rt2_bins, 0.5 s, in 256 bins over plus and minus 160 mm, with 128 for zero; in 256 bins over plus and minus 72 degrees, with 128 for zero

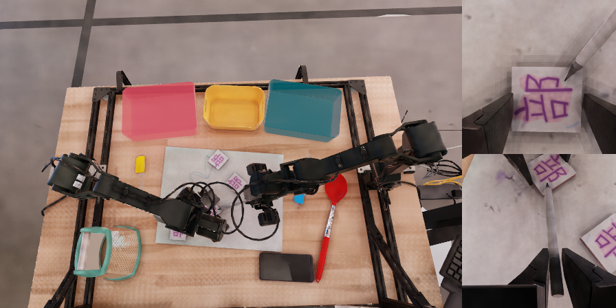R -58 -53 72, -10 55 -83, 98 17 0, 8. L -80 72 20, 25 -27 -93, -71 -70 1, 53. Camera -220 -9 972, 33 1 -94, -3 -100 -2

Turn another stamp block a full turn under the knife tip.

0 128 128 128 128 128 128 255 129 129 128 128 126 91 123
